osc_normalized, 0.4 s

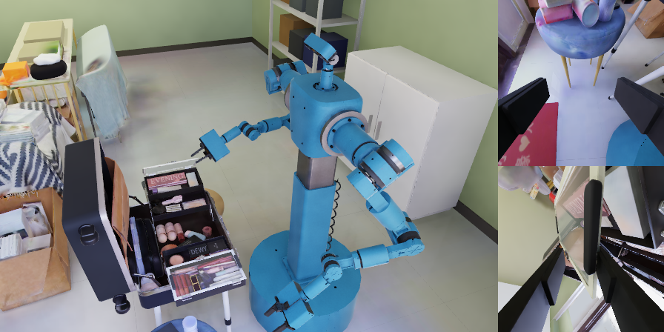R 438 -401 240, 91 29 -29, -41 65 -64, 32. L 331 409 14, 74 -1 -67, -2 -100 0, 72. Base. Camera 663 1198 1284, -24 -79 -56, -96 30 0

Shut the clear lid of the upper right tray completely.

[-0.013, 0.131, -0.061, -0.276, -0.091, 0.095, 0.13, 0.000, 0.000, 0.000, 0.000, 0.000, 0.000, -1.00, 0.000, 0.000, 0.000]
